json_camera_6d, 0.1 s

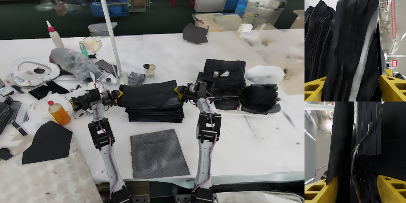R 166 -64 1049, -82 -23 52, 27 65 71, 46. L -221 -37 1060, 75 -32 58, 26 -67 -70, 49. Camera 970, -1 -65 -76
{"right": {"position": [0.166, -0.064, 1.049], "rotation": [0.501, -0.723, 0.475, 0.266, 0.652, 0.710], "gripper": 0.046}, "left": {"position": [-0.221, -0.037, 1.060], "rotation": [-0.612, -0.671, 0.418, 0.259, -0.670, -0.695], "gripper": 0.049}}

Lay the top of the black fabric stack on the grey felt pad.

{"right": {"position": [0.169, -0.078, 1.034], "rotation": [0.494, -0.739, 0.457, 0.267, 0.630, 0.730], "gripper": 0.007}, "left": {"position": [-0.217, -0.062, 1.030], "rotation": [-0.613, -0.679, 0.403, 0.254, -0.653, -0.714], "gripper": 0.013}}
